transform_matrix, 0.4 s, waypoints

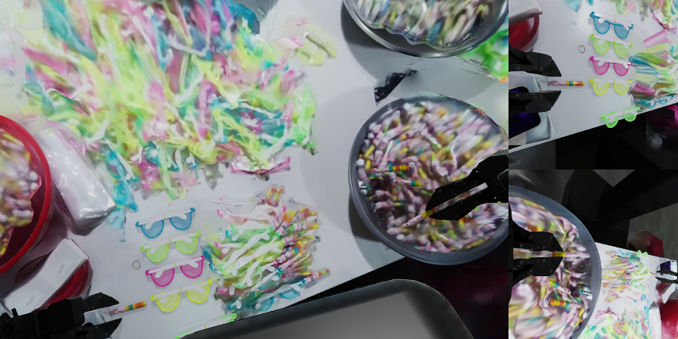R 183 -368 109, -14 59 -80, 97 24 0, 9. L 155 303 20, -1 -44 -90, -100 0 1, 28. Camera 152 4 959, 23 -6 -97, -26 -97 0
right matrix: -0.193 0.971 -0.144 0.183 0.772 0.240 0.589 -0.368 0.606 0.002 -0.795 0.109; gripper: 0.009
left matrix: 0.005 -1.000 -0.005 0.155 -0.897 -0.002 -0.442 0.303 0.442 0.007 -0.897 0.020; gripper: 0.028

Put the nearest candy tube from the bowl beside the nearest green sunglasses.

right matrix: -0.188 0.971 -0.147 0.183 0.772 0.239 0.589 -0.357 0.607 -0.003 -0.795 0.138; gripper: 0.003
left matrix: 0.005 -1.000 -0.004 0.157 -0.898 -0.003 -0.440 0.295 0.440 0.006 -0.898 0.049
